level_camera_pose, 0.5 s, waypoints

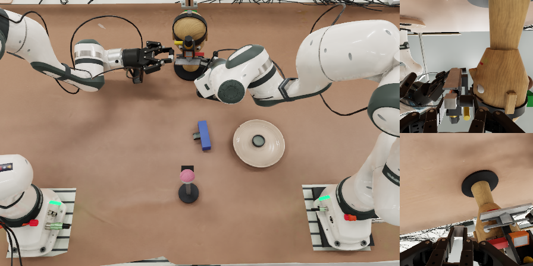R 69 868 686, -7 63 77, -97 -21 9, 19. L -103 882 726, 98 -17 -1, 1 -2 100, 48. Camera 1072, 1 91 42, 100 -1 0
R517717422493563577403479509019 L474720431598483499501498600048

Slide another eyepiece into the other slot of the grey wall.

R510718424491560580402482502000 L474720431599483498502499600008
